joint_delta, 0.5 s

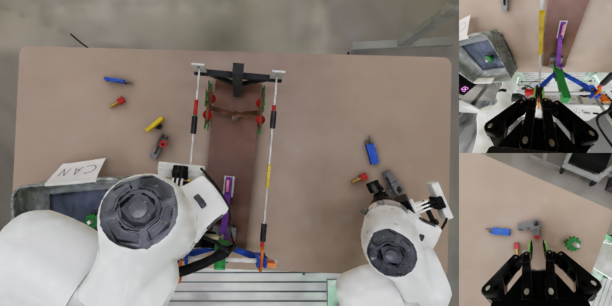R joints -14 -32 35 -163 -10 136 91, 349 -382 59, 12 -41 -91, -91 -42 7, 31. L joints 18 -16 -50 -112 -19 83 -21, 300 98 250, -32 5 -95, -10 -99 -2, 10. Camera 455 -8 852, 2 2 -100, -1 -100 -2

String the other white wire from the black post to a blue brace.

R500500500500500500500501 L498494499485499517502490
